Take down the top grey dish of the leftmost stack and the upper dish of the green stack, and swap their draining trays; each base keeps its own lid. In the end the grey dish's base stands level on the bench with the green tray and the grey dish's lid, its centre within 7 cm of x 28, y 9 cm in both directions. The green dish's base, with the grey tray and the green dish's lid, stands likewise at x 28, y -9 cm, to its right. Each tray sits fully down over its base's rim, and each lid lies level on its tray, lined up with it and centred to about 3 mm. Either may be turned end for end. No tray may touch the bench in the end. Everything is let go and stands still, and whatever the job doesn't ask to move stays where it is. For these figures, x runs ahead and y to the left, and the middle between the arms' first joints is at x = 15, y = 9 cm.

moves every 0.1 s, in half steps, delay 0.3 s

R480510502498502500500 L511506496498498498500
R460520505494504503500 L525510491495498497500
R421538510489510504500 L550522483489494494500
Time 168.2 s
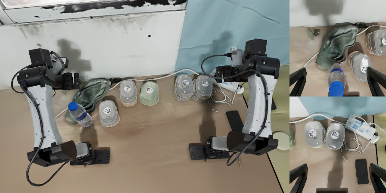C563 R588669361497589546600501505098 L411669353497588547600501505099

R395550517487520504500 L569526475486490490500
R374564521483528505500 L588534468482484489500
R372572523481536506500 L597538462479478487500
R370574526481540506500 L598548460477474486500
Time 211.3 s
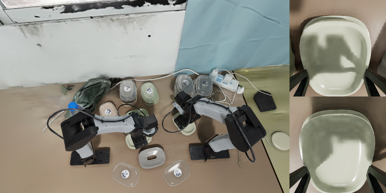C563 R554743330501600497585501553088 L486743309499600500539501408088

L495502497
L495502497
L495502497
L495502497
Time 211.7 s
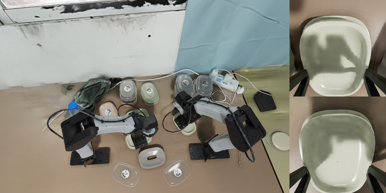C563 R554743331501600498585501552088 L486743309499600501539501408088

L495502497
L495502497
R500500498500500500514 L498500498500500500514
R500500498500500500511 L500500500500500500511
R496496503502500502507 L504494501502500498507
R494488509507500503500 L511488504
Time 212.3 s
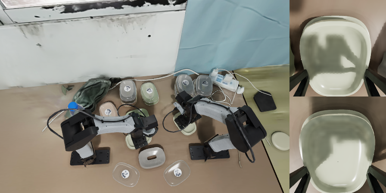C563 R554743330501600498585501552089 L486743309498600501539501408089

R489476516512500508500 L516474507504500489500
R484464523518500511500 L520462511507500484500
R474460492519484513500 L519442513509500480500
R464458460516470511500 L515430516509500480500
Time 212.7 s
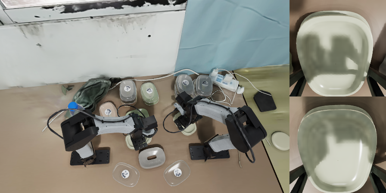C563 R555743330501600498585501552097 L485743309497600500538501408097

R445466408511444506500 L486440537506502487500
R431474376507428503500 L460454558507502493500
R416480365502422502500 L451464588507504495500
R407480369502426500500 L449470601506508497500
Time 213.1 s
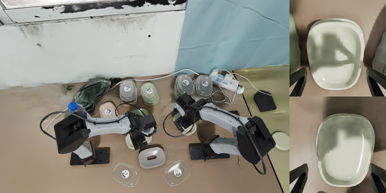C563 R551737327494600506579501561097 L486738309504600503538501407097

R393478379504426499500 L473474611506512499500
R370470391504428501500 L505470617506516497500
R351464407505426505500 L536470609508516497500
R340466415505424507500 L544472598508514497500
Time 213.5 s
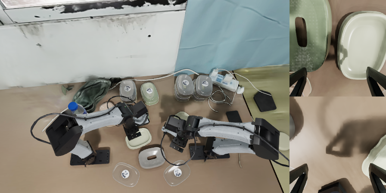C563 R539736303493600502540501592097 L477734322504600504540502408097

R360476434503430506500 L533484567504510499500
R382486446503438504500 L521494551500504500500
R429498466502458500500 L510498533
R462506479501474496500 L507498525500500500500
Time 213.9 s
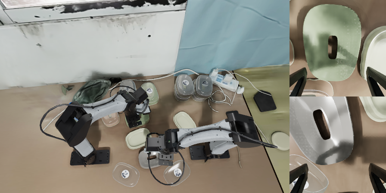C563 R518733288495600499502501600097 L480733336504600505534503406097

R481502487502484498500 L508490523
R479496487500490502500 L509486525
R479490487501492504500 L511482525504496497500
R481490487501492504500 L511480525505496495500
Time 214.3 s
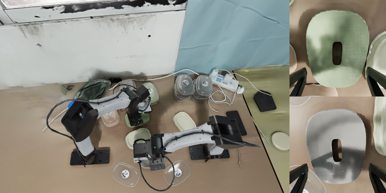C563 R508735285497600499483500599097 L481735338501600502531502405097

R481488487501494504500 L509482525505496495500
R481490487501494504500 L509482525505496495500
R484492491 L508484521
R489496496 L504490511
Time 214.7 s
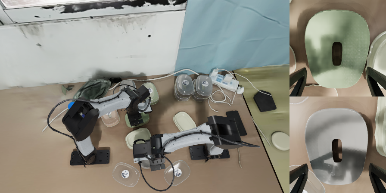C563 R508735285498600499482500598097 L481736338501600502531502405097

R494498499 L501496504
hold
hold
hold
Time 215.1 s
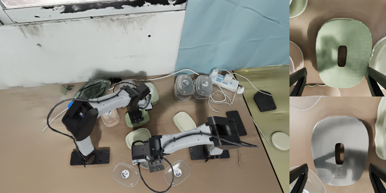C563 R506734283496600499480500598097 L482734341503600504532503405097

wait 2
R497500505 L507502493500504502500
R496502509 L516502485498510502500
R497510509499500496500 L512510486496510503500
R503518508501500492500 L510518486495508505500
R503514506501500494500 L506516487497506505500
R503506506 L508510488498506502500
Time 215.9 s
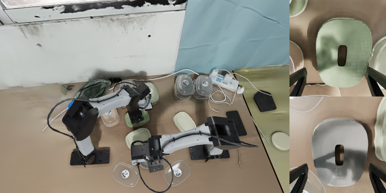C563 R506734283496600499479500598097 L482734341502600504532503405097

R499500506 L508502490
R499500506 L506502491
R501498506 L506502491
R501500506 L506502491
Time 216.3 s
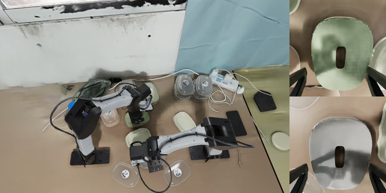C563 R506736283499600500478500597097 L482736340500600502531501405097

R501500506 L505502493
R501500506 L501502496
R501500506
hold
hold
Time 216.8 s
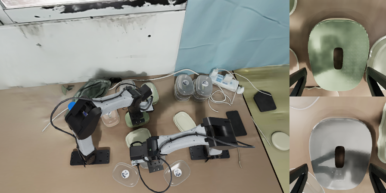C563 R506736283499600500478500597097 L483736339501600502530501405097

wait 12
R502504502499502496500 L497508496498502502500
R504510501 L497512494496502503500
R502512502499502496500 L497514496
R504514499499502494500 L497516496497502505500
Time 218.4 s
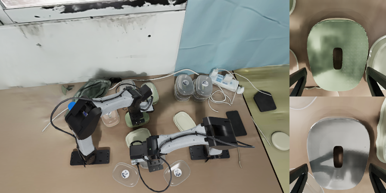C563 R506736284499600500478500598097 L483736339500600502529501404097

R504516499499502494500 L500512498
R504514499 L500508500
R502510498
R502510498
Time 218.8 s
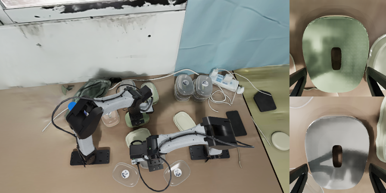C563 R506737284500600500479500598097 L483737338499600500528500404097

R502510498499500496495 L500502502500500500495
R502508498499500496495 L500502502500500500495
R502506498500500498490 L500502502500500500490
R500502498500500500490 L502502502500500500490
R500500498500500500490 L502500502500500498490
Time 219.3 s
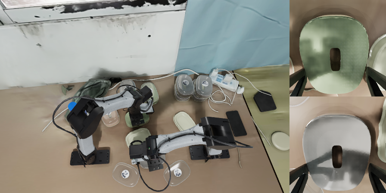C563 R507738285502600500479501598094 L483738338498600500528500404095

R500500498500500500490 L500500502500500498490
R500500498500500500495 L500500502500500500495
R500500498500500500495 L500500502500500500495
R498496498500500502495 L503496504502500498495
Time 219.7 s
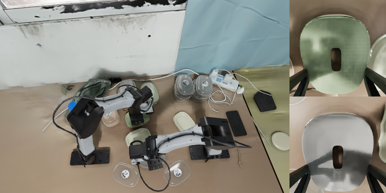C563 R507738285502600500479501598088 L483738338498600500528500404088

R496490499499500504505 L503490506504500497505
R492478499499500508500 L505478507505500493500
R489466498498500513500 L508466509508498490500
R510454512499514518500 L507448503512498488500
R529444527502528524500 L506430497513498483500
R577450557504554524500 L495434460513496479500
R608466578506572521500 L484450426508492478500
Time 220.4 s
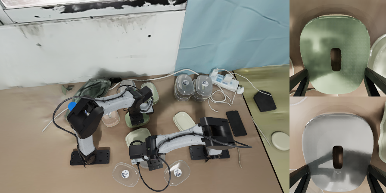C563 R507737285501600500479501598088 L483737338498600500527500404088

R629476592508586519500 L475462395506488477500
R631478594509592519500 L478464390505484471500
R635480595511594518500 L478464390504482469500
R635484595511594518500 L481466394502480469500
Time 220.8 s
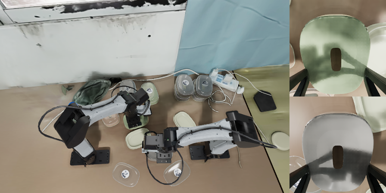C563 R519730293490599501505499600088 L480730331506600506527504404088

R633486594511590516500 L485474409501480471500
R630488590511584514500 L486480425498480476500
R608496570508566511500 L489498451497482484500
R586504549505548507500 L493512471496484491500
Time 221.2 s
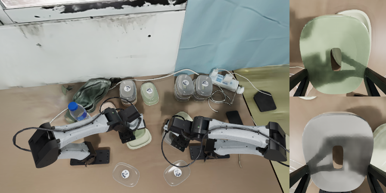C563 R542725308483598512554499584088 L476726313519598511530505405088

R547522522503520504500 L495518485497488494500
R521536502 L499514494499490494500
R503536495498492502500 L502508498501492494500
R501530496500494502500 L500506498501494496500
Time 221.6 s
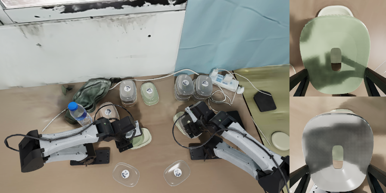C563 R559723321485595526585500552088 L474727305525596511535501406088

R499520496 L500500498501496496500
R499512494 L502496500501496496500
R499508496 L502494502501496496500
R499506496 L502494502501496496500
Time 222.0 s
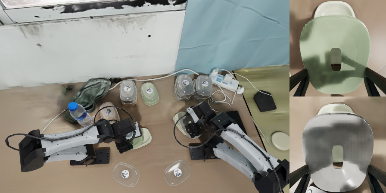C563 R561728321485596525586500552088 L474730304525596510536501407088

R499506496 L502494502501496496500
R499508496 L502494502501496496500
R498506498 L502496500
R498504498
hold
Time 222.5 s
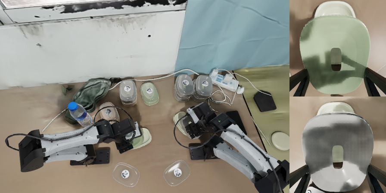C563 R561728321485595526585500552088 L474729304526596511537501407088

hold
hold
hold
R493502507498500498500 L509502506498502500500
